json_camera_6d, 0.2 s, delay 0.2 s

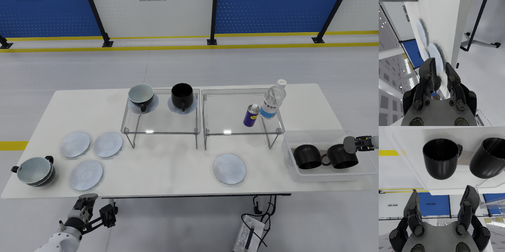R 617 72 710, 1 22 98, -100 2 1, 98. L -361 266 721, -1 -40 92, 3 92 40, 21. Camera 780, -2 -57 -82
{"right": {"position": [0.617, 0.072, 0.710], "rotation": [0.017, 0.976, -0.217, -1.000, 0.019, 0.008], "gripper": 0.098}, "left": {"position": [-0.361, 0.266, 0.721], "rotation": [0.999, -0.034, -0.008, 0.034, 0.918, 0.396], "gripper": 0.021}}

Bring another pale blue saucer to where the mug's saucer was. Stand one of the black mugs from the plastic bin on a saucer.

{"right": {"position": [0.617, 0.072, 0.710], "rotation": [0.018, 0.976, -0.218, -1.000, 0.020, 0.008], "gripper": 0.098}, "left": {"position": [-0.395, 0.267, 0.721], "rotation": [0.998, -0.054, 0.019, 0.042, 0.914, 0.403], "gripper": 0.022}}
